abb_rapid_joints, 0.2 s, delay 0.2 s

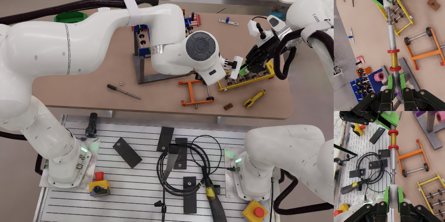R joints 8 -41 -11 -149 29 92 -85, 269 -288 229, -25 59 -77, 94 -4 -34, 14. L joints -41 -5 -28 -117 29 129 16, 275 -138 249, 47 -15 -87, -86 16 -49, 11. Camera -258 -27 1010, 40 1 -92, 6 -100 1
T_ROB_R: MoveAbsJ [8.2,-41.4,-11.3,-148.8,28.8,91.9,-85.3], vmax, fine, tool0;
T_ROB_R: g_MoveTo 13.7;
T_ROB_L: MoveAbsJ [-41.4,-5.2,-27.9,-117.1,29.2,128.7,15.9], vmax, fine, tool0;
T_ROB_L: g_MoveTo 10.6;

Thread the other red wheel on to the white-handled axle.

T_ROB_R: g_MoveTo 0.0;
T_ROB_L: MoveAbsJ [-41.4,-4.0,-28.3,-115.8,30.0,128.1,15.3], vmax, fine, tool0;
T_ROB_L: g_MoveTo 0.4;
